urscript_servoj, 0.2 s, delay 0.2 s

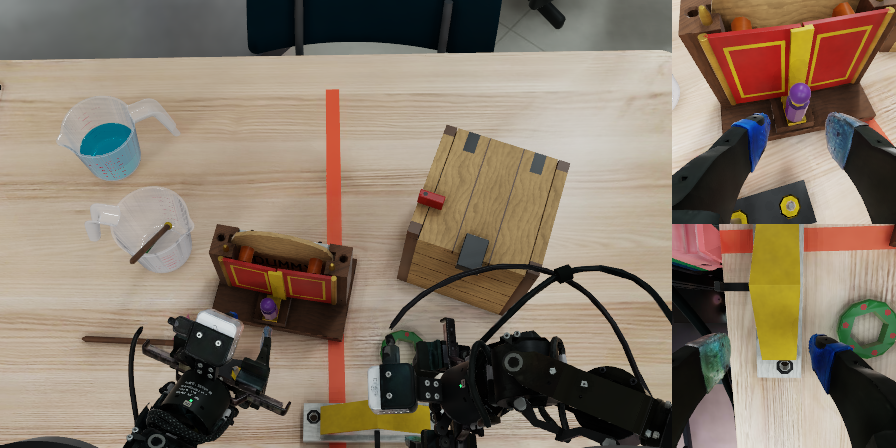R joints 20 53 -70 105 23 29 -35, 143 -82 74, -2 42 -91, 100 1 -2, 49. L joints 29 -14 10 93 -2 -10 -2, 239 97 91, 82 -35 -46, -40 -92 0, 36. Camera 1 2 865, 43 0 -90, 0 -100 0
servoj([0.3406, 0.9272, -1.2255, 1.8339, 0.3981, 0.5112, -0.6169]) # right
rq_move(118) # right
servoj([0.5005, -0.2530, 0.1757, 1.6281, -0.0355, -0.1743, -0.0387]) # left
rq_move(154) # left

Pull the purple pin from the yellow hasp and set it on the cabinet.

servoj([0.3448, 0.9355, -1.2220, 1.8422, 0.4027, 0.5113, -0.6302]) # right
rq_move(116) # right
servoj([0.4436, -0.2086, 0.1990, 1.5555, -0.0111, -0.1414, -0.0194]) # left
rq_move(156) # left
